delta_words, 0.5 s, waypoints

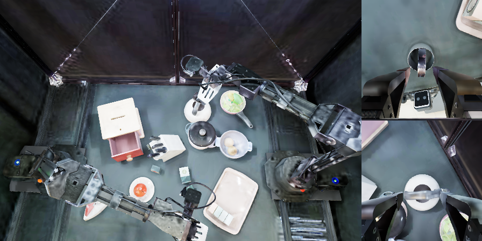R 73 738 419, -37 90 22, 49 -1 87, 60. L 5 844 -53, -1 100 -1, 95 0 -31, 35. Camera 922, 0 93 38, 100 0 0

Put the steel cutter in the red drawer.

R tipaway 0 open 1 L left 2 down 23 near 1 tipaway 0 open 1
